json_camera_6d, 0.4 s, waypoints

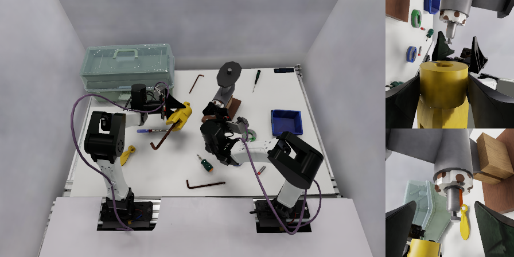R 94 -73 939, 28 -78 56, 42 62 66, 81. L -43 -71 955, 98 -9 20, 10 -63 -77, 63. Camera 946, -2 -50 -87
{"right": {"position": [0.094, -0.073, 0.939], "rotation": [0.866, -0.051, -0.497, 0.417, 0.623, 0.662], "gripper": 0.081}, "left": {"position": [-0.043, -0.071, 0.955], "rotation": [-0.192, -0.773, 0.605, 0.100, -0.628, -0.772], "gripper": 0.063}}

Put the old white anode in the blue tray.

{"right": {"position": [0.093, -0.071, 0.954], "rotation": [0.847, -0.109, -0.520, 0.465, 0.626, 0.626], "gripper": 0.081}, "left": {"position": [-0.043, -0.071, 0.955], "rotation": [-0.192, -0.773, 0.604, 0.100, -0.628, -0.772], "gripper": 0.021}}
